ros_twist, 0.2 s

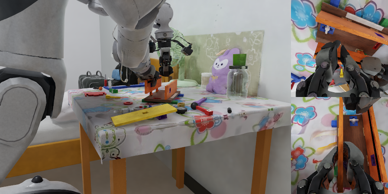R 393 26 82, 61 62 -49, 72 -69 1, 8. L 477 57 103, 5 -7 -100, -37 -93 5, 0. Camera -22 -813 207, 41 89 -20, 91 -42 0

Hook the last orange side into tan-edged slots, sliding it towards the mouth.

right_twist: {linear: {x: -0.004, y: 0.001, z: -0.004}, angular: {x: 0.01, y: 0.00, z: 0.01}}
right_gripper: {position: 0.000}
left_twist: {linear: {x: 0.011, y: 0.002, z: -0.151}, angular: {x: 0.19, y: 0.17, z: 0.08}}
left_gripper: {position: 0.000}
